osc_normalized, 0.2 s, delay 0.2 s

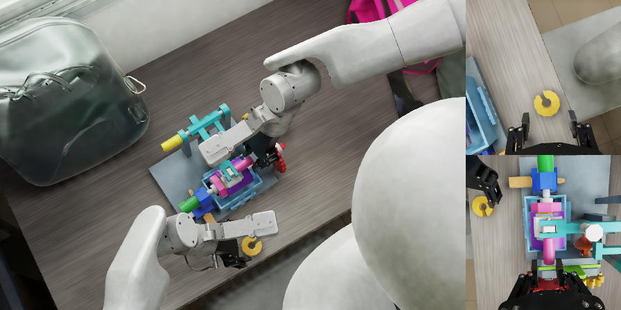R 340 -22 141, -2 26 -97, 100 6 0, 24. L 217 79 57, -16 -47 -87, -94 33 0, 53. Camera 52 198 1220, 27 -16 -95, -51 -86 0

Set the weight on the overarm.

[-0.021, -0.182, 0.048, -0.061, -0.012, 0.094, 0.33, 0.000, 0.000, 0.000, 0.000, 0.000, 0.000, -0.53]
